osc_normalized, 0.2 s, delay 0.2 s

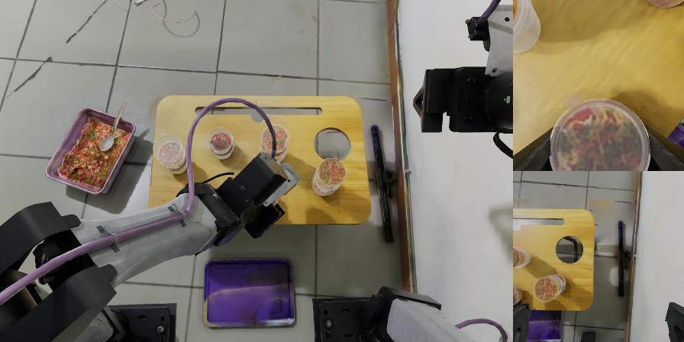R 275 -277 314, 47 0 -88, -1 -100 -1, 90. L 223 -40 24, 29 -34 -89, -77 -64 -1, 52. Camera 58 -12 717, 31 -2 -95, -3 -100 1

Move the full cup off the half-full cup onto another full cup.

[0.000, 0.000, 0.000, 0.000, 0.000, 0.000, -1.00, -0.004, 0.010, -0.012, -0.079, -0.052, 0.001, -0.08]
